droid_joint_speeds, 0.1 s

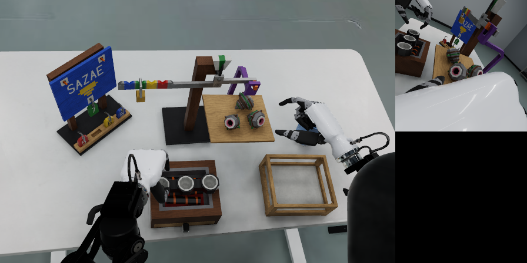R joints 29 -36 34 84 -88 -29 6, 472 -122 134, 24 96 -17, 87 -13 47, 56, tips -45 113 187, -44 185 202, -49 123 148, -68 130 137, -88 137 128. L joints 0 10 -75 -126 123 -47 36, 342 145 88, 5 -59 -80, 100 -3 9, 39, tips 36 108 189, 38 182 200, 43 125 148, 65 130 140, 85 134 133. Camera 21 201 850, 50 -15 -86, -7 -99 13

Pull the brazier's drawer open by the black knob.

[0.00, 0.00, 0.00, 0.00, 0.00, 0.00, 0.00, 0.37, 0.000, 0.000, 0.000, 0.000, 0.000, 0.000, 0.000, 0.000, 0.000, 0.000, 0.000, 0.000, 0.000, 0.000, 0.000, 0.00, 0.01, -0.01, -0.01, 0.00, 0.00, -0.01, 0.53, 0.000, 0.000, 0.000, 0.000, 0.000, 0.000, 0.000, 0.000, 0.000, 0.000, 0.000, 0.000, 0.000, 0.000, 0.000]
